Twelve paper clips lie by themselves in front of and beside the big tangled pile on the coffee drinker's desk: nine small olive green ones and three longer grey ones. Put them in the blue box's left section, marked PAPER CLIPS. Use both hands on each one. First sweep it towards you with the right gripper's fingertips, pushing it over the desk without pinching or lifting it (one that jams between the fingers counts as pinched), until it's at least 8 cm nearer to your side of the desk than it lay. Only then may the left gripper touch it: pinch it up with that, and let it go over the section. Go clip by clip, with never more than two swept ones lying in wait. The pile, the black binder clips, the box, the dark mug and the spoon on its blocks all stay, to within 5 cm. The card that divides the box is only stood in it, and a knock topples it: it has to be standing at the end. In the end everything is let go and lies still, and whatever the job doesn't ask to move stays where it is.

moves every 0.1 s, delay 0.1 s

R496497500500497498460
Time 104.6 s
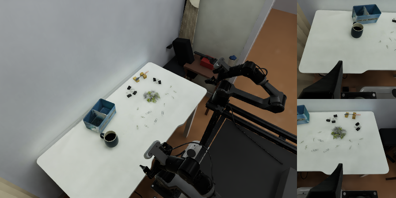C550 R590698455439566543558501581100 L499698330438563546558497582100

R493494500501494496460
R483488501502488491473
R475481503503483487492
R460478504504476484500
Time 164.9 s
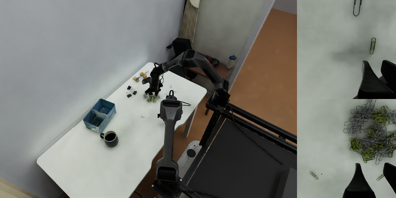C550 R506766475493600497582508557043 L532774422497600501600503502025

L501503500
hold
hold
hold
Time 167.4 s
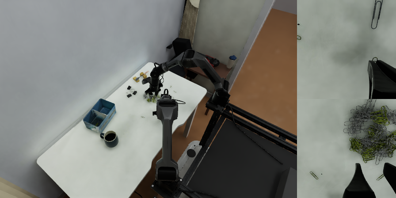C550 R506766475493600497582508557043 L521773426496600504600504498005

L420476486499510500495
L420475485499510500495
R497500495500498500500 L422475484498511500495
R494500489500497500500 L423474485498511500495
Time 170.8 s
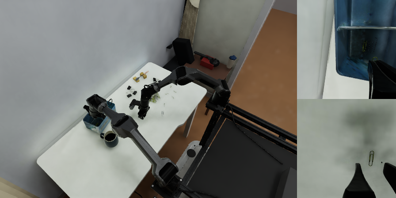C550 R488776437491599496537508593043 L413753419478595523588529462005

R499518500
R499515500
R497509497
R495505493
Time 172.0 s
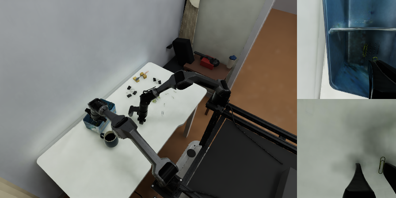C550 R485780429489599495513506599043 L413764420478595523587529461005

R508505480500468498500 L499515498500500500521
R510504480500468498500 L499506498500500500521
R513504479500469497500 L499500498499500500514
R515504480500470496500 L500497497
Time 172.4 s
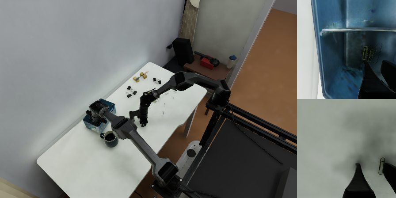C550 R486780423491599492477506597043 L413768420478595523587530461024

R520504477501477495500 L501489496
R523504473501484495500 L501483495
R526504470500489495500 L502475495
R527503469500491495500 L502470495
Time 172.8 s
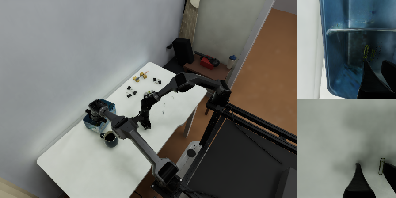C550 R491780416495600491453505588043 L413764420478595524587530461025

R524503473500492496500 L505471495498501498500
R522503477500494496500 L507474495497502498500
R517503482500495497500 L514482494496502496500
R513502486500496498500 L520488494494503494500
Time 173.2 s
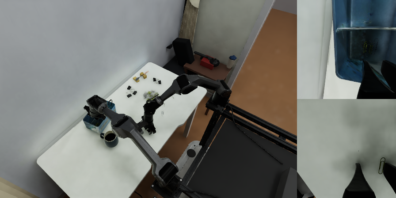C550 R498780407500600492445506583043 L413754419478595523587529460025

R509496492 L530496494492504493500
R505490498 L538502493491505492500
R505485506500499498500 L547507492490507491500
R506481514500498498500 L550511490489508490500
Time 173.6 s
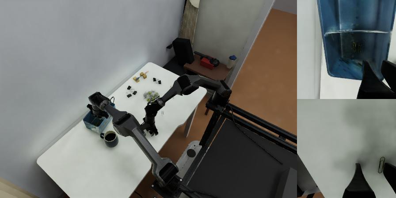C550 R500779405501600492442507581043 L422752418485597517587521455025

R513484528501495498515 L553514490488510490500
R519488539502493497515 L554517489488511491500
R525492553502489498508 L556519489490512493500
R526494563501485499500 L556520488493513495500
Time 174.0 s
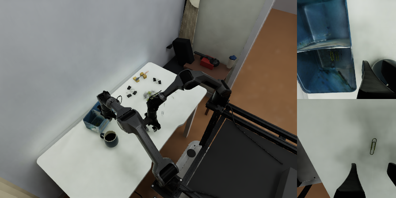C550 R505775413504600494438508578057 L438755416496600508583508445025

R526494570500482501500 L553520490497513498500
R527494573500480501500 L550520492499513500500
R526494571500481501500 L550520493500513501500
R526494568501482501500 L550520493500513501500
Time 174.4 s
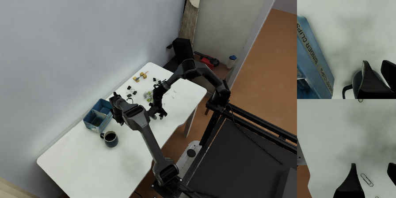C550 R515773436506600495424508564057 L456761412500600504575502433025

R523495558501486501500 L551520492500513501500
R520495550500488501500 L550520491499513501500
R514496537500492501500 L549519491499512500500
R510497527500494500500 L547519491499510500500
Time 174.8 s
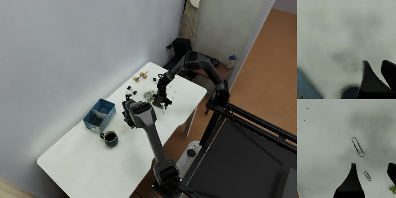C550 R523771454506600496415508551057 L473767410501600504565503424025

R505498514 L543517492500508501500
R503498506 L539516492500507501500
R502499502 L532513493499504501500
R501499502 L526511493
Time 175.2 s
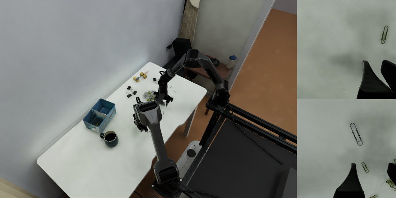C550 R525771459506600496413507548057 L487772408501600505557503418025

R501499502 L518508493
R501499502 L514507493
L508506494
L504504494
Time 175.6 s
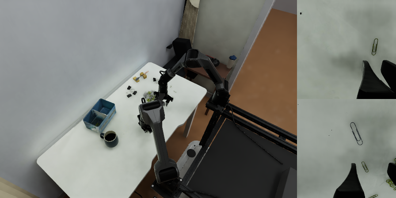C550 R525771459506600496413507548057 L493774408500600505557504418025

L502504494
L501504494
L501504494
L501504494
L501503494
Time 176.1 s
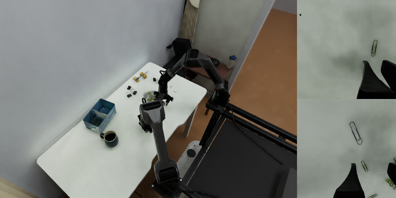C550 R525771460506600496413507548057 L494774408500600505557504418025

L501503496
L501502497
L501502498
L501501499
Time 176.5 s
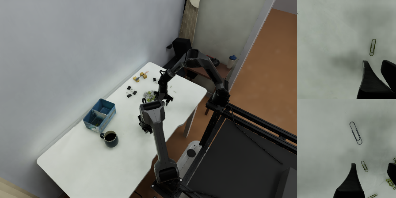C550 R525771460506600496413507548057 L494774407500600504556504417025

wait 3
L502503500
L504505502
L507508505
L509510508
L508512510
L505513510
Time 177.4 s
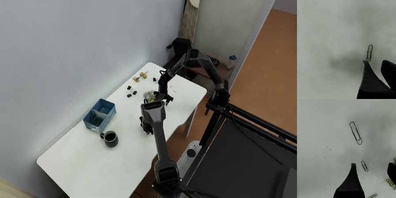C550 R525771460506600496413507548057 L497778406500600502556501417025

L502511509
L500508507
L499504507
L499503505
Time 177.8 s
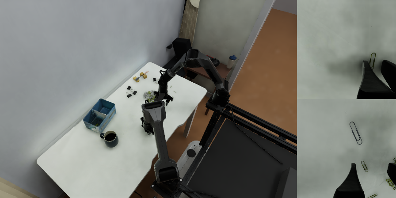C550 R525771460506600496413507548057 L498781407500600502556502417025

L499503505502499500475
L499503504502500500475
L499496502501500500489
L499490501500500500495
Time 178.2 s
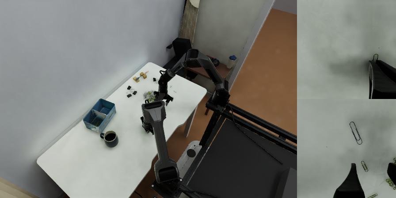C550 R525771460506600496413507548057 L498781408500600504556503418005

R501501495500497500500 L491480501500498500495
R501503490500494500500 L483471503501497500495
R502506481500485500500 L464466505501494500495
R501508473500477501500 L449466508501492500495
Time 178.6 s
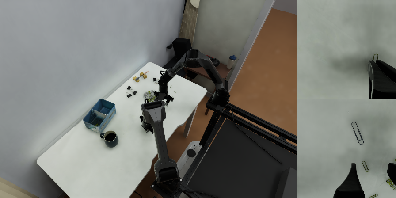C550 R526771459507600496411508545057 L495777408500600503558503418005

R501510469501471501500 L435465510501488500495
R501511468501470501500 L429463510501486499495
R501510474501476501500 L426462510501484499495
R502510480501482501500 L426463508500484499495
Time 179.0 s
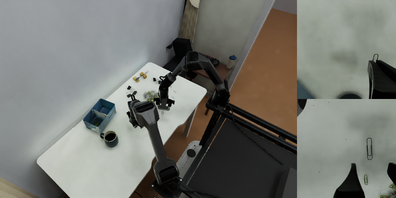C550 R526773449507600498402507517057 L474767412498600505569504427005

R502508489500490500500 L428468506499484498495
R502507495500495499500 L429470505499484498495
R502507498 L429474505503484501495
R502506498 L428476505508484504495
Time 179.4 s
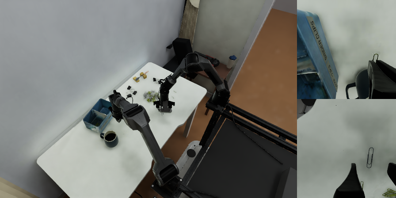C550 R526773446506600499400506506057 L448758416496600505581506442005

R502506498 L428481506512486507495
R502506498 L427486507513487509495
R501504499 L436490507513491510495
R500502499 L446493507513495511495
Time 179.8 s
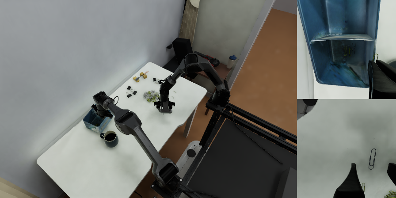C550 R527774445507600499400507505057 L424754419485598515587520456005

L461495506511498510495
L470494508510500509495
L481492507507501506495
L490492505504501503495
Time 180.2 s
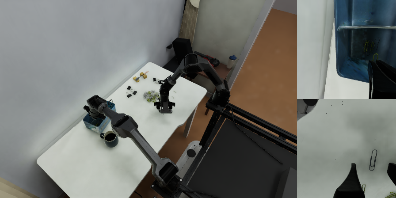C550 R527775445507600499400507505057 L412755419476594523587532461005

L494491503503501502495
L495491503503500501495
L496492502
L496492502
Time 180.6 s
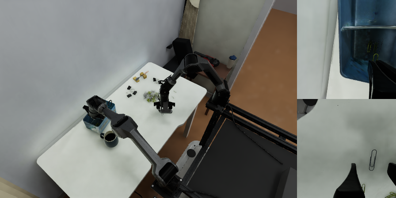C550 R527775445507600499400507505057 L411755420475594525586533461005

L497493502
L497493502
L497494502
L498494501
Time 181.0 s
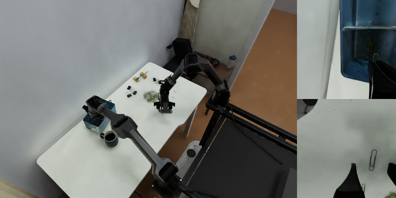C550 R527775445507600499400507505057 L411754420475593526586534462005

L499497500
L500498500
hold
hold
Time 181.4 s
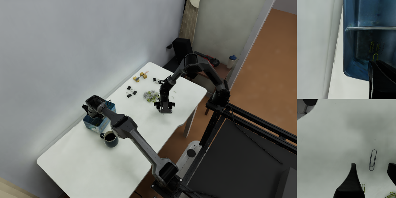C550 R527775445507600499400507505057 L410753421474593527586535462005

hold
hold
hold
hold
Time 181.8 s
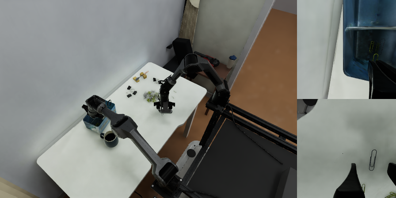C550 R527775445507600499400507505057 L410753421475593527586534462005

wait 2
R500503501
R501506502
R502510503 L500504500
R504512504 L500509501
R503512503 L500518501
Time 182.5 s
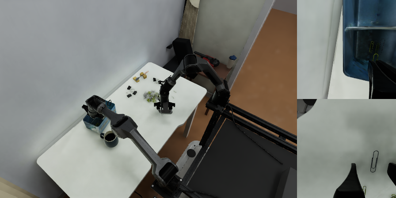C550 R527777445507600499400507504057 L410753421474593527586535462005

R503511503 L500527501
R503508502 L501537500
R503505502 L502542499
R506503501 L503537498498499498495
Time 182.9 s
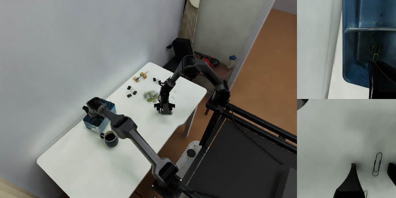C550 R528780446507600499400507504057 L409759421473592528585536462005

R508502501 L502529498
R513501500 L502516498499499499521
R517501500 L500506500499499499521
R519500499500505499500 L500499500500499500514
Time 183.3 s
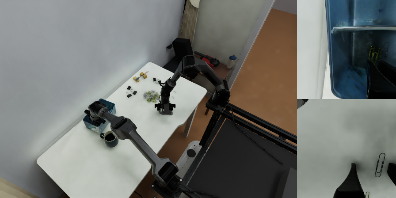C550 R529780446506600499400506503057 L410766421475593527586535462017

R520499498499509499500 L501497499
R519499496499517499500 L502492497
R518499494500523499500 L501483499
R519499491500529498500 L501474499
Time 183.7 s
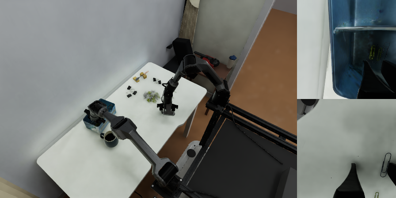C550 R533781445505600499401505512057 L410764421474593527586535462025

R519499489501532498500 L503470498
R519499487501533498500 L507472498498500498500
R519499486502533497500 L510476499497501497500
R518499485502533496500 L518484500496501495500
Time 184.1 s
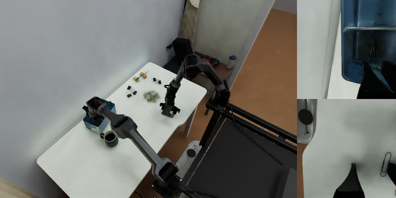C550 R536781442505600499411505545057 L410755421474593527586535462025

R518499484502533496500 L525491501494502494500
R518499484502532495500 L534497502493502492500
R518499483502532494500 L541501502492502491500
R521499480503522494500 L548504501491503490500
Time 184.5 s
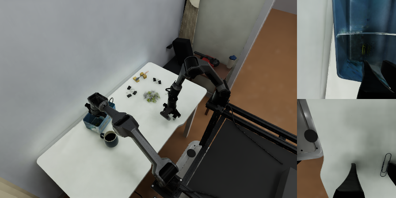C550 R538781437506600499433505574057 L417752422480595523586528458025

R526499476503513493500 L553506501490504490500
R527499477502505493500 L556508501490505491500
R526500480502502494500 L558509501490506492500
R523500485501501495500 L558511500490506493500
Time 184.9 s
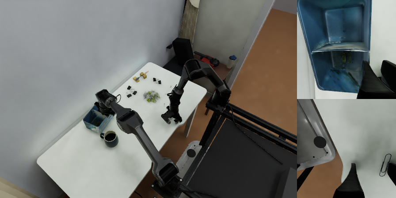C550 R543780429510600500444506582058 L433753423490598516586517451025

R520500489501502496500 L557512500490506493500
R515493495500501497500 L556513500491507495500
R510487500 L555513500492507496500
R505483511499503500500 L555513500494507498500
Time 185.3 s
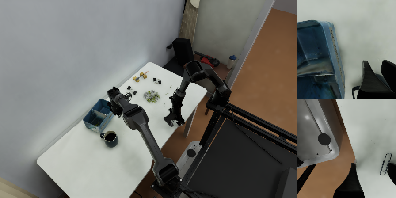C550 R547780426512599501443506582058 L452756424498600507582506443025

R501481521498505502500 L553513502497507499500
R497484538498507503484 L552512503499508501500
R493489549498509503484 L552512503500508501500
R489493564498512504492 L552512504500508501500
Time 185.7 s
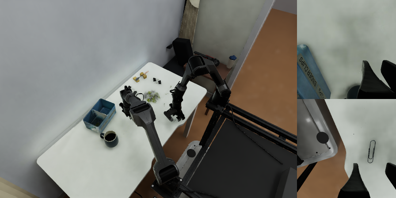C550 R546775434511599499447507585047 L470760424501600504577502436025

R486494572498514505500 L552512504500508501500
R481495578498516507500 L552512503500508501500
R481496579497517507500 L552512503500508501500
R484498577498516504500 L552512503499507501500
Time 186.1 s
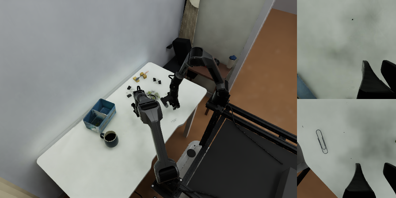C550 R540774458503600496461505592042 L488763425501600504570502429025

R488501574498515501500 L553512503499507501500
R491502563498512499500 L553513502499507501500
R493503553498510498500 L553515501499507501500
R497503537498506498500 L553516501499507501500
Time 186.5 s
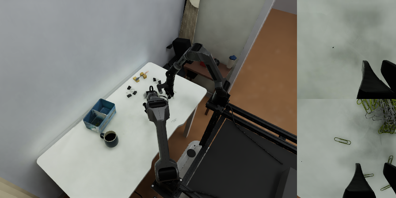C550 R534774483498600495478505597042 L506766427501600505564503423025

R499503525498503498500 L553518499498506501500
R502502512 L552520498497506501500
R504501504 L550520498497505501500
R504500500 L545517500498504501500
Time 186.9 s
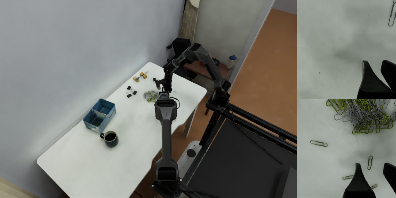C550 R532775491498600494482506598042 L523769427501600505558503418025

R504500500 L540514501
R504500500 L532513500
R503500500 L527512499
R503500500 L519511498
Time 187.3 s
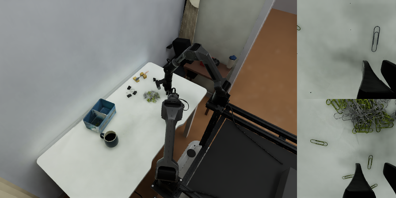C550 R533775491499600493482506598042 L536772429502600505555504417025

L513509498
L506508497
L502507496
L500507496
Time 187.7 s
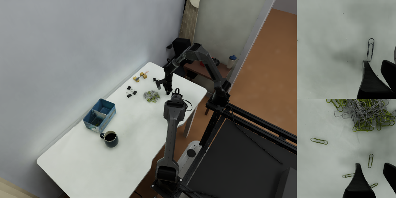C550 R533775491500600493482507598042 L541773429502600506556504417025

L499507496
L499506495
L499505495
L500503497
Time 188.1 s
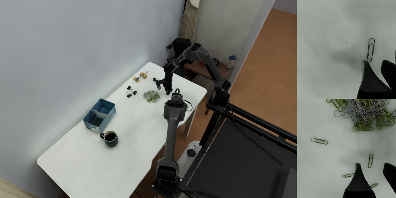C550 R533775491500600493482507598042 L541774429501600505556504417025

hold
hold
hold
hold
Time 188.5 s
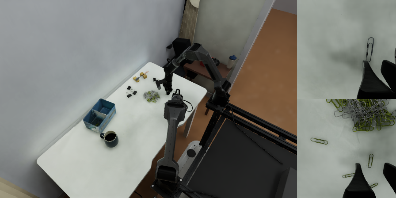C550 R533775491500600493482507598042 L541775428500600504555503417025

L501502501
L502504503
L504508505500499499500
L506511505500498499500
L506514504
L505515503
